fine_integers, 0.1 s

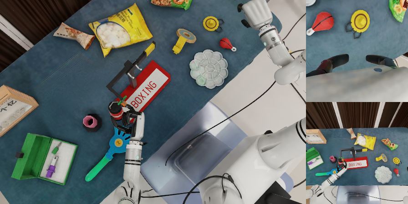R 389 -466 143, 41 -11 -91, 88 -23 42, 32, tips 1 99 120, -13 127 147, -18 69 92, -34 75 80, -51 77 69. L 452 157 103, 95 27 -17, 23 -95 -19, 50, tips 0 93 125, 16 137 147, 20 69 88, 37 74 78, 53 77 69. Camera 256 158 1052, 13 -14 -98, -69 -73 1
38893,-46643,14308,21942,16941,3723,3181,103,9894,12028,-1265,12750,14708,-1792,6945,9235,-3435,7471,8036,-5054,7690,6908,45233,15705,10311,-21903,-852,-18032,4987,-26,9265,12452,1628,13704,14726,2047,6871,8759,3712,7396,7794,5315,7747,6918

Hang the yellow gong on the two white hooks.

38887,-46639,14313,21945,16944,3730,3826,119,9952,11942,-1266,12694,14700,-1791,6945,9235,-3434,7471,8036,-5054,7690,6907,45289,14771,10335,-21889,-864,-18058,0,-15,9211,12511,1630,13668,14725,2047,6871,8759,3712,7396,7794,5315,7747,6918
